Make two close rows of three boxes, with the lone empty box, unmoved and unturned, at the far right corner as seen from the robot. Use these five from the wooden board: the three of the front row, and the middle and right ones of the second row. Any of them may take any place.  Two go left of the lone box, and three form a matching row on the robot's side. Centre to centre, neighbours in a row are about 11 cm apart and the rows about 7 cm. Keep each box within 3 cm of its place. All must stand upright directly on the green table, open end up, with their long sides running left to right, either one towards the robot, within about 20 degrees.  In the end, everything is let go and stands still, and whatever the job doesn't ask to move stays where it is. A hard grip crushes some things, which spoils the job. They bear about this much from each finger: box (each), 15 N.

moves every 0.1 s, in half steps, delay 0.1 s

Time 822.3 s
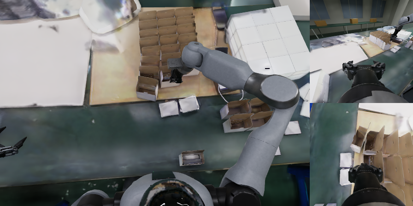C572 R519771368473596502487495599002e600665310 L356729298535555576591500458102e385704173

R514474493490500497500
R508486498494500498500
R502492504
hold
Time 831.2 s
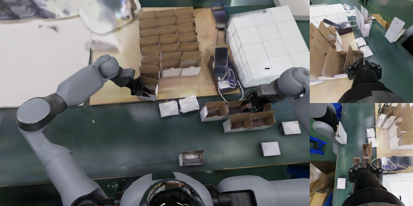C572 R598746323474597498491500600024e645659241 L493774351559580488480500402012e397678294

hold
hold
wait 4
L500500500506500500500
L500498500512502497500
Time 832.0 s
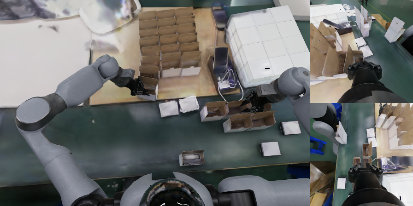C572 R598746323474597498491500600024e645659241 L493773350559580489480501402002e397676294

L500490496512502497500
L502482496508500498500
L503474490500500500500e498474494
L503470484494500502500e504470502
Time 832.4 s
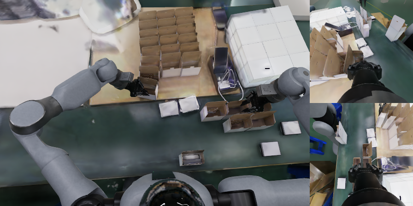C572 R598746323474597498491500600024e645659241 L493771350561579493480507402002e394675292

L501472484490502505500
L503478482488502503500
L500488494494500502500
L498496502
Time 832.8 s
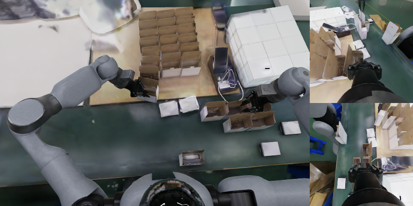C572 R598746323474597498491500600024e645659241 L493767346559579487479500402002e395671292

hold
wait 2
L513498489
L527498479
L550498451498500498500
